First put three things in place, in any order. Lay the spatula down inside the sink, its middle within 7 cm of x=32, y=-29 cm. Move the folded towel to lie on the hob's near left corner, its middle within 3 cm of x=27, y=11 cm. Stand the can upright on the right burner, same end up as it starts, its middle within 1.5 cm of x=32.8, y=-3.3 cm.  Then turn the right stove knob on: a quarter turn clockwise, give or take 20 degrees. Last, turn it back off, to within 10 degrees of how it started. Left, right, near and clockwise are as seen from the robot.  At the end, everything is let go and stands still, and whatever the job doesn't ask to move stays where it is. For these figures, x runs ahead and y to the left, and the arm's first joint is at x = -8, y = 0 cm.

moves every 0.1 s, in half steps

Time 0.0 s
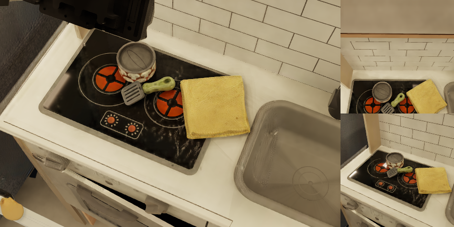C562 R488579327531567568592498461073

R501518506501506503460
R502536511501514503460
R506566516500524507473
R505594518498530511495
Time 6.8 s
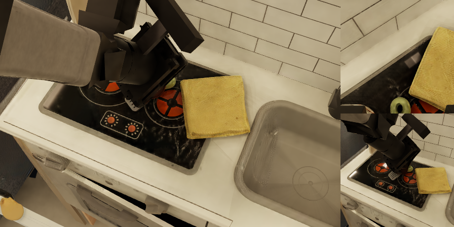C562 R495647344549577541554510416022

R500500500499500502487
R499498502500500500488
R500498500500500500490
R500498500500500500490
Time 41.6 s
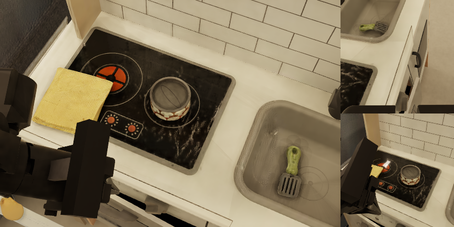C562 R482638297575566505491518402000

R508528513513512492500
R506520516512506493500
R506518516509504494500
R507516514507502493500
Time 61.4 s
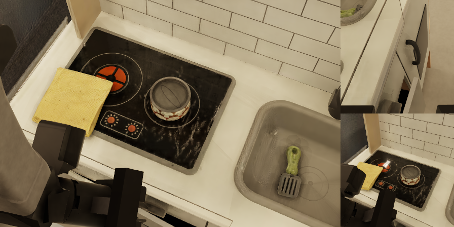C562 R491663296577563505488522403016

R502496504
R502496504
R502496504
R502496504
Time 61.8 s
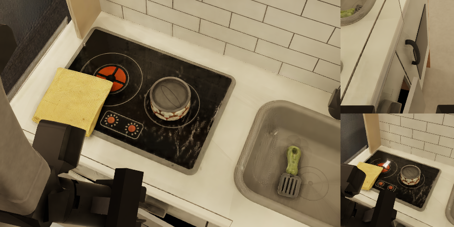C562 R490663296577563504488522403016

R502496504
R502496504
R502496504
R502496504
R502500501501502498500
R500504500498502499500
R501508503
R501510503
R501514503
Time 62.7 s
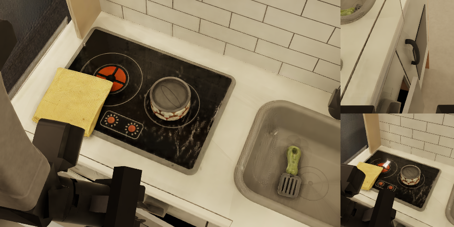C562 R490664296578563504488521403016

R502514501
R502510501
R502506501
R502504501
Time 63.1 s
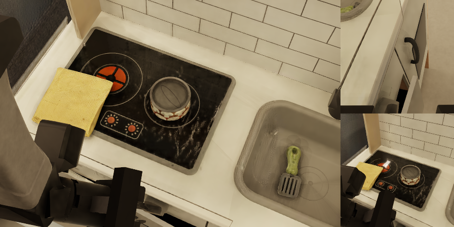C562 R490665296578563503487520403016

hold
hold
hold
hold
hold
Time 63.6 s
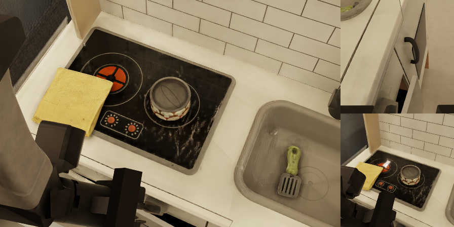C562 R490665296578563503487520403016

hold
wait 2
R502502501
R502506501
R502504501
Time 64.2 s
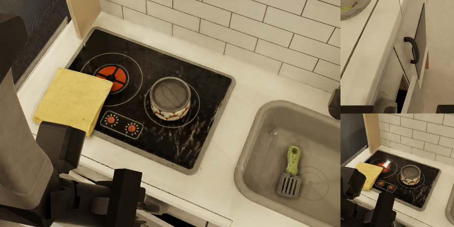C562 R490666296578562503487521403016

hold
hold
hold
hold
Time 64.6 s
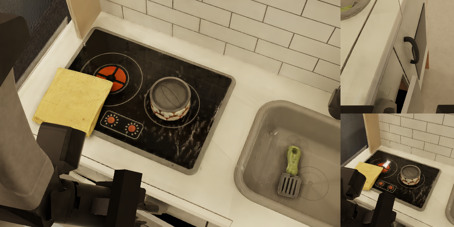C562 R491666296578562503487521403016

hold
hold
hold
hold
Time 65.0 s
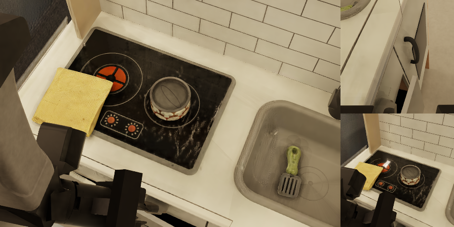C562 R491666296578562503488521403016

hold
R499500502502500501484
R499500502502500501484
R497502493
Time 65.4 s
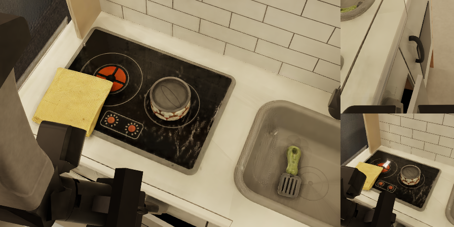C562 R491666298578562506488524404000

R496504488494502501500
R498504489494502501500
R498504489494502501500
R496494488492500502500
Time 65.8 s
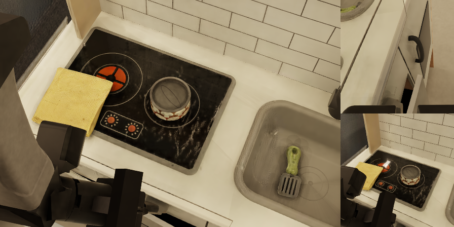C562 R491666298578562505487524404000

R493484486492500502500
R492476487493500500500
R494472480489500498500
R494474477491500496500
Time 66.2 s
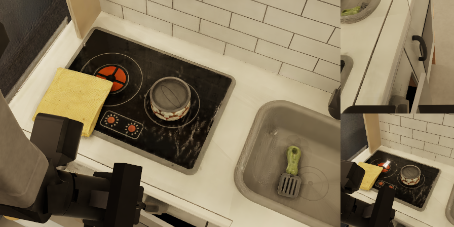C562 R489662299577564507487526404000

R495472475489500495500
R495472475489502495500
R495472475489502495500
R496472473486502496500
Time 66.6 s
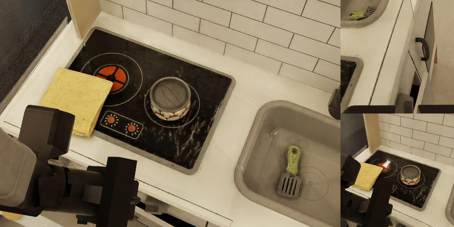C562 R488658300576564508487527405000

R494470472484502495500
R491466473484502495500
R487464468482502495500
R486460462480504494500
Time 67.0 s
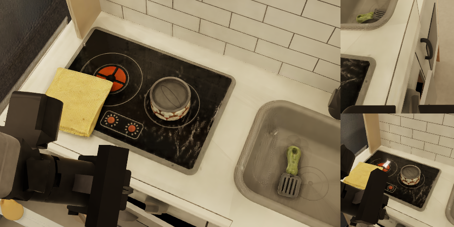C562 R485652302575565509487529405000

R486456462478504493500
R491432449479504491500
R496408433478504490500
R502406430479504489500
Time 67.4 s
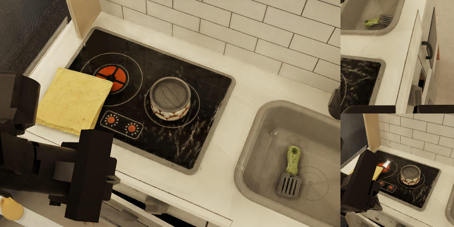C562 R482643302574566510486530405000

R506422432476502489500
R511444436472502489500
R511452443474502488500
R512466455479500489540
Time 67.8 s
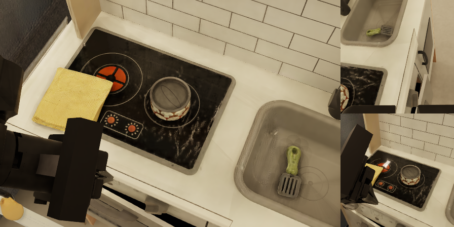C562 R481630299574566508485529405004

R512478463482500488540
R514490464482500488540
R513494468482500488531
R515494474486500489514
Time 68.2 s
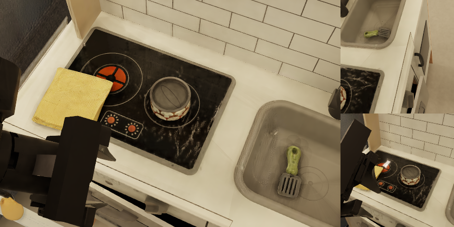C562 R481629297574567506485526405058

R514492478487500487506
R512494482490500489500
R510494488492500490500
R507498493496500495500
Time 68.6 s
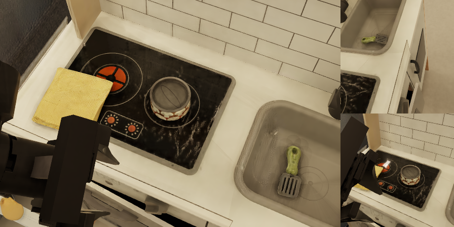C562 R482628295577564504486523404060

R504500498
hold
hold
hold
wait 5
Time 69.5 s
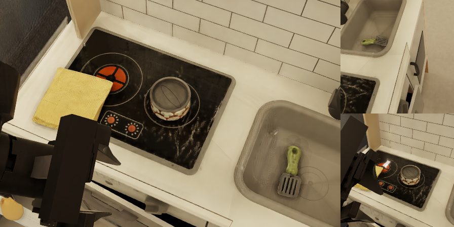C562 R483628295578563503486522403060

hold
hold
hold
hold
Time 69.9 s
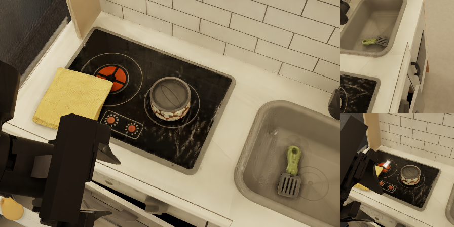C562 R483628295578563504487523403060

hold
hold
hold
hold
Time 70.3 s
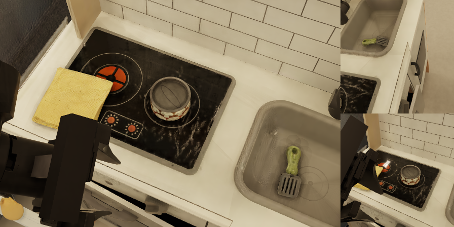C562 R483628295578563504487523403060

done
